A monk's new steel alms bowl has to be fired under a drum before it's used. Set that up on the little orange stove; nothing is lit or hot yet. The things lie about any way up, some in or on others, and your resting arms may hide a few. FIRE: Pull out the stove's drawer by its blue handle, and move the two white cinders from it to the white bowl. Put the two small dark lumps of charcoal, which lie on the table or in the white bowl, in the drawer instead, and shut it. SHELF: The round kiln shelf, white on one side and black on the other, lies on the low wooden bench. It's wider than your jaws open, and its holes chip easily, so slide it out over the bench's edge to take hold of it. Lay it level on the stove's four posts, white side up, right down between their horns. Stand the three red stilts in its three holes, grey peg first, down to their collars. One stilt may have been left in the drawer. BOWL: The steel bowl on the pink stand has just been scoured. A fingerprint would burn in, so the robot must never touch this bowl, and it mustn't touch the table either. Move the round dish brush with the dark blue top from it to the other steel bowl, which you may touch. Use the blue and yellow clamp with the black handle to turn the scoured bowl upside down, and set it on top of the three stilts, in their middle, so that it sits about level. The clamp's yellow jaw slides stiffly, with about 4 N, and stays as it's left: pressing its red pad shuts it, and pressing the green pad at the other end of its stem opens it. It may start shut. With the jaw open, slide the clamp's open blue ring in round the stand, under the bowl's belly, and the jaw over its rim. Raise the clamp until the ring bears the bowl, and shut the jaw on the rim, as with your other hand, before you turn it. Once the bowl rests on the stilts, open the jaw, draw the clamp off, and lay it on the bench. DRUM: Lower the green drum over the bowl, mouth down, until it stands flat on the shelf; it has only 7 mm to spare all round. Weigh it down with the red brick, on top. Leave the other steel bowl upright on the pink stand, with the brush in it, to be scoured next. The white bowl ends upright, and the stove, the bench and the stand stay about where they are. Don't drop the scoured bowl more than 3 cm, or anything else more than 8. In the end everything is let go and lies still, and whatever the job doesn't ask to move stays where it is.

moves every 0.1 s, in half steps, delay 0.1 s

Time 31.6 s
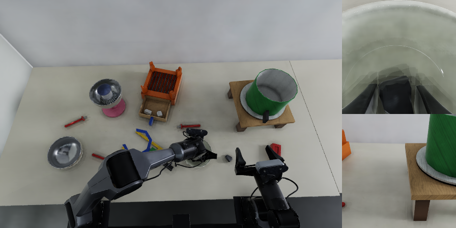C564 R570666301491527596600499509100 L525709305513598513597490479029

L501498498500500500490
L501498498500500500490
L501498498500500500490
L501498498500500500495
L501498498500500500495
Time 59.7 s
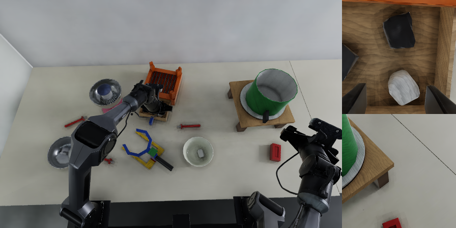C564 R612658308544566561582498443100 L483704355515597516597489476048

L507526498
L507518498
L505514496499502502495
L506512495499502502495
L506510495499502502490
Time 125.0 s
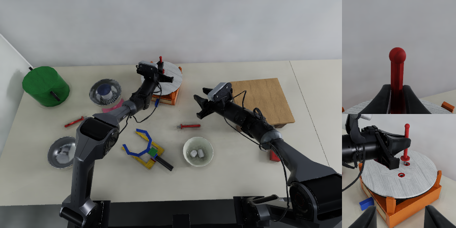C564 R525655351437534570574498567039 L488671403534511593594499466008

L505476504507502500493
L505476504507502500493
L505476504506502499493
L505476504506502499493
L502478504
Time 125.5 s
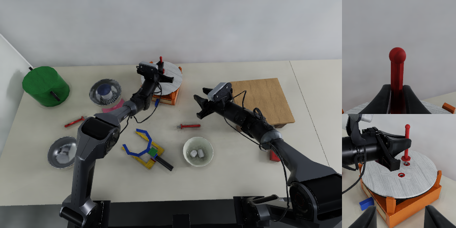C564 R525655351437534570574498567039 L489671403534509593594499466008

L500484503
L499488502
L499492502
L499492502
L497494500
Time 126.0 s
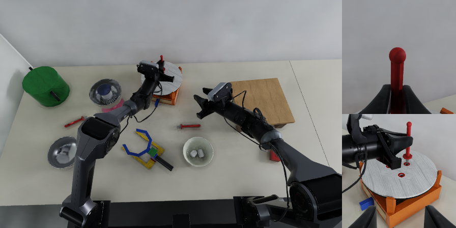C564 R525655351437534570574498567039 L489669403535508593594500465008

L497496500
L497496500
hold
L498504499
L497510498
L497514498
L497518498
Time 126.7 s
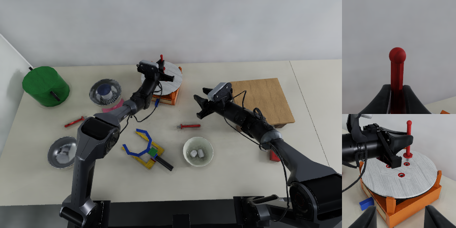C564 R525655351437534570574498567039 L489669403535507593594500465008

L500520497
L500524497
L500528500
L500532500
L500530500
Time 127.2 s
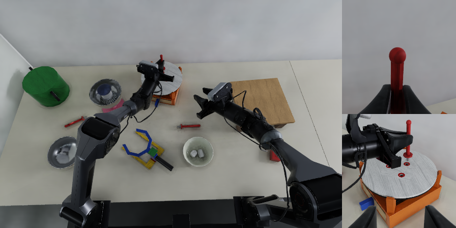C564 R525655351437534570574498567039 L489669403535506593594500465008

L500524500
L498520499
L498518499
L498520499
L500518497
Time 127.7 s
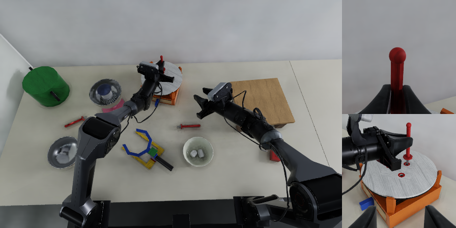C564 R525655351437534570574498567039 L489670403535507593594500465008

L501514498
L500506500
L500504500
L500504500
L500504500
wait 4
L499510502
L500516503
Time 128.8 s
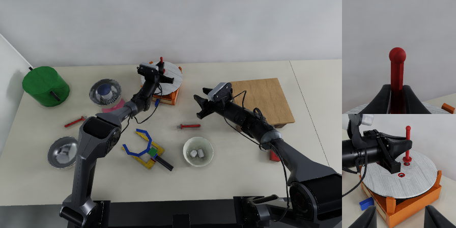C564 R525655351437534570574498567039 L489672403535507593594500465008

L502520501
L502518501
L500504503
hold
hold
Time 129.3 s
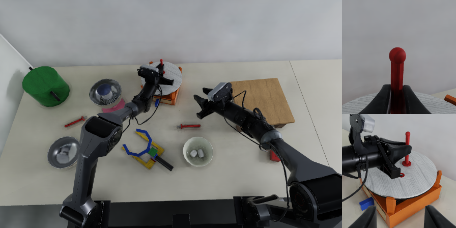C564 R525655351437534570574498567039 L489675403535508593594500465008

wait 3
R495516496485512506500 L495500481500500500519
R493530492471526515500 L488500460500500500519
R495548491454542520500 L478482440499500502514
R497554490446552524500 L476446433
R502556491442556526500 L483422444507500498500
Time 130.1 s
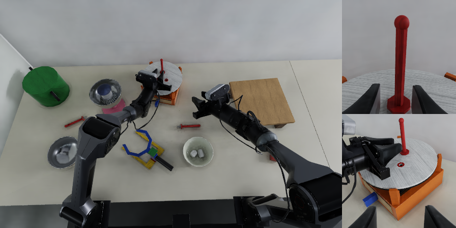C564 R524661350446543573584517552039 L485678395534513593594500465026

R503556490442556526500 L490420457508500496500
R500554490442558526500 L497444475507502498500
R497552490442558526500 L499466484
R497550490442558523500 L502478491
R497550488442558523500 L500480493
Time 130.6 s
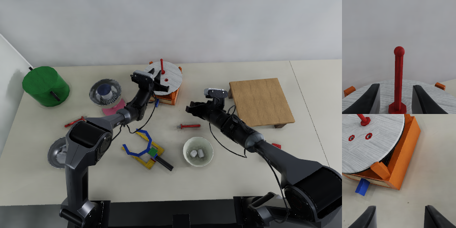C564 R523671347464562570590543508039 L484670391535510593594500465026

R498548486443558522496 L501478496
R495548484443558522500 L501478496
R497546485443558522500 L501480496
R497546485443558522500 L501488498
R496544482441558520500 L501494498
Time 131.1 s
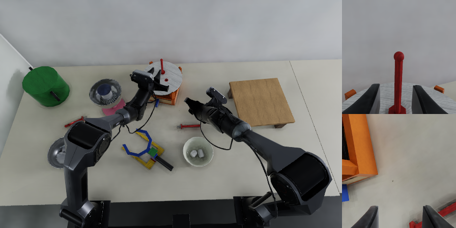C564 R523681346479582554575549455036 L484668390535509593594500465026

R495544481441558520500
R497542480441558520500
R497540480440558519500
R497538480439556521500
R496536479439556521500
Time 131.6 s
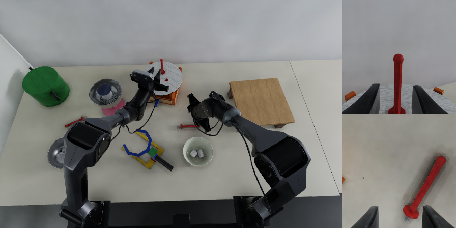C564 R521691343483596523538528412036 L484668390535508593594500465026

R495532481443548519500
R492526481448542515500
R494514485464526510500
R495504486481514505500
R497498490490504503500
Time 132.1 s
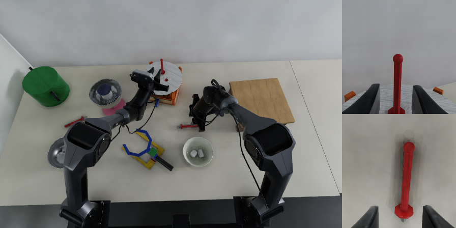C564 R521696342477597502512504401036 L484668390535508593594500465026

R498496493
R499496494
R499496494
R499496494
R501498496
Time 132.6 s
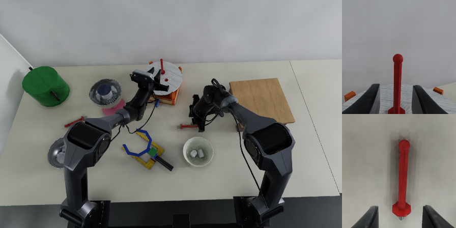C564 R520696341476597499511502401036 L484668390535508593594500465026

hold
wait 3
R493518500
R487536497
R483554499
R481566498
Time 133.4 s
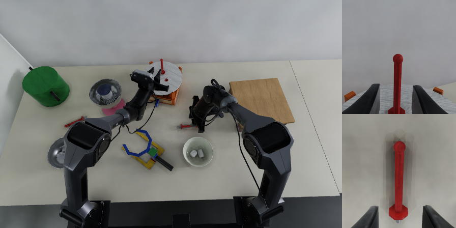C564 R520698341476597497510500400036 L484668390535508593594500465026

R482562497
R485552496503500500500
R487538497
R488530499
R491520498
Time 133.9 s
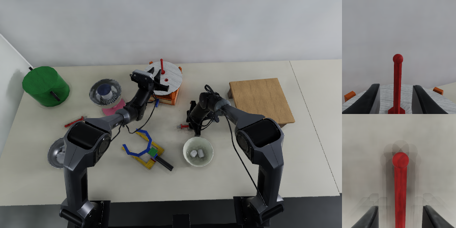C564 R518708341476597498509500400036 L484668390535508593594500465026

R495512496
R496508495503498500465
R496508495503496500465
R495506496503496500479
R495504496503498500493
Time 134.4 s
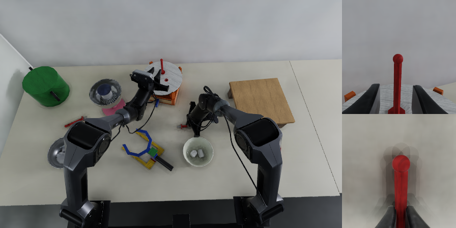C564 R518709341476597498509500400008 L484668390535508593594500465026

R495504496503498500494
R498504496500498500494
R498504496
R500504497
R500504497
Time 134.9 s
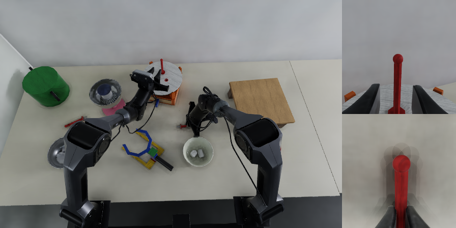C564 R517709341476597499510501400008 L484668390535508593594500465026

R500504497
R500504497
R501504498
R501502498
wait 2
R501478498 L484496488497504500507
R501454498 L467492477495508504507
R495422506510494500494 L445484457490516507514
R489390517521486499494 L422482447484522511511
R481388538542470497494 L415486440480524513515
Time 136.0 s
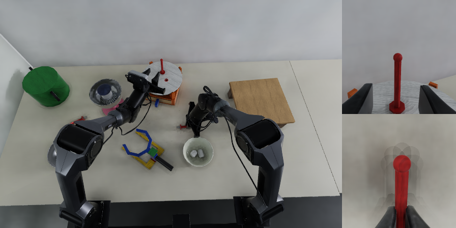C564 R516703340476597500513503401008 L478664384543512590590502457043

R477402550556458495494 L417490434479526511511
R472420559563450493494 L422492435479526511513
R469426567569446492494 L425494437477524513508
R468428568570446491494 L426496438479522514500
R465428569571446489494 L427496441479520514500
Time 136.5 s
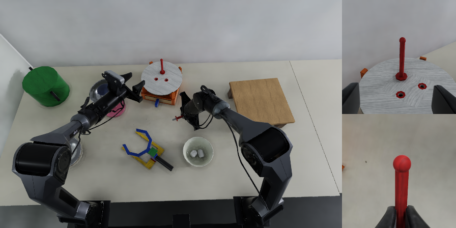C564 R510691348476594526544534417008 L462658370558525577580502440060

R462426569570446488493 L438498452483516509500
R461424571571446486493 L454498462487514507500
R460422572571446486493 L471500478492508504500
R457420573572446485493 L483500492
R455422574573446483493 L490498503
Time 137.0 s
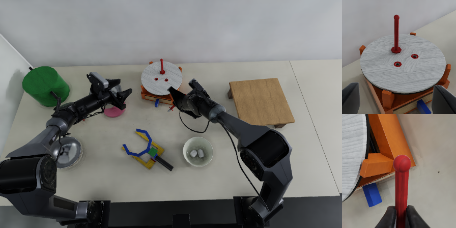C564 R502683360469579553572556459008 L454658362564534569573501432060

R454424573573448481493 L492496507
R453426575573450481493 L491496508
R453424577573450481493 L491496508
R451422576576450480493 L492498507
R448420574576452480493 L495500504
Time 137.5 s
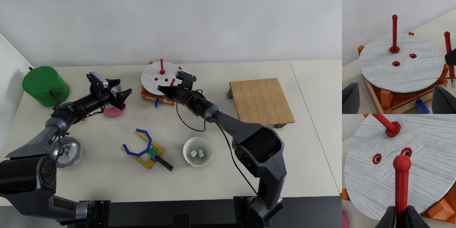C564 R494678371458561568585552506008 L454657362564534569573501432060

R454422573577454479493 L496500502
R457424573577456479493 L498500503
R459428570579458480493
R460428568580458481493
R466444557573464483493
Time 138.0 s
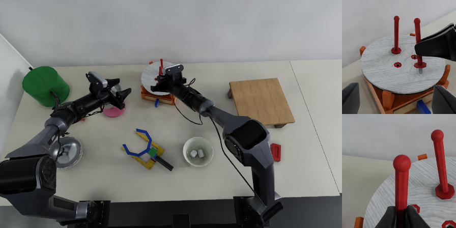C564 R484673386440533573580521556008 L454657362564534569573501432060

R472458549568468487493
R483478532548480494493
R493490520530490498493
R499480512519496502493
R504476511512500501493
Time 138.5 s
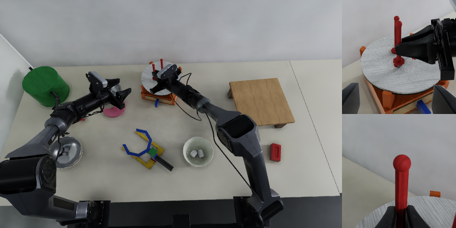C564 R479674391431519570571500570008 L454657362564534569574501432060

R505476509508500503493
R505476509506500502493
R505476509
R507476510
R507478508
R505480506
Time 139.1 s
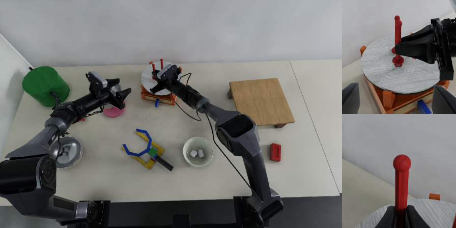C564 R480674392431518571572499570008 L453657362563534569574501432060

R502480504
R497482500
R497486498
R498488499
R498490499
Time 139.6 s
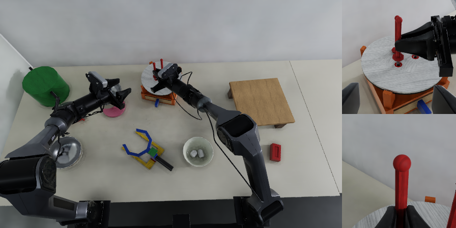C564 R480673392431517571571498570008 L453657362563534569574501432060

R498492499
R498494499
R498496499
hold
hold
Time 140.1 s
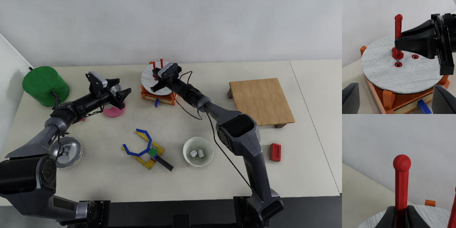C564 R480672392431516571571498570008 L453657362563534569574501432060

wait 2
R502506497
R504512495
R502514494
R504518495
R504520498
R503522500
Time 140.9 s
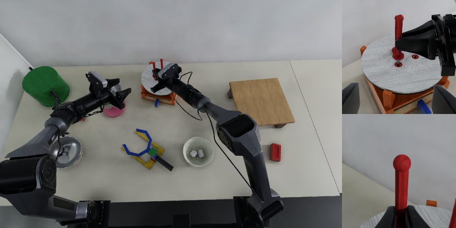C564 R480672392431515570571498570008 L453657362563534569574501432060

R503524500
R503528500
R503530500
R503528500
R503526500
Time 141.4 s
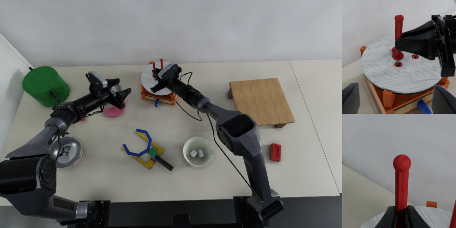C564 R480672392430514570571498570008 L453657362563534569574501432060

R504524498
R504524498
R503522500
R501514498
R500506500
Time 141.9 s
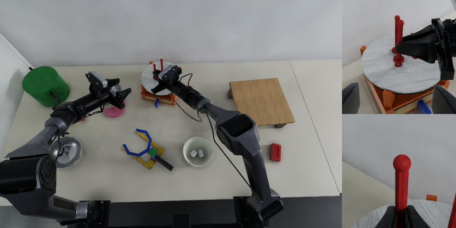C564 R480675392431515571571498570008 L453657362563534569574501432060

R500506500
R500506500
R500506500
R500504500
R500504500
R500504500
R500504500
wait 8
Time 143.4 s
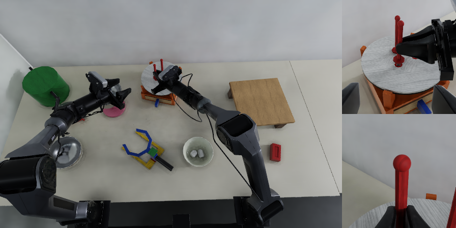C564 R480675392431515571571498570008 L453657362563534569574501432060

hold
R500502500
R499504502
R499502502
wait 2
R500490500
R500490500
R500490500
R500492500
R500492500
R500492500
R500492500
R500492500
R500492500
R500494500
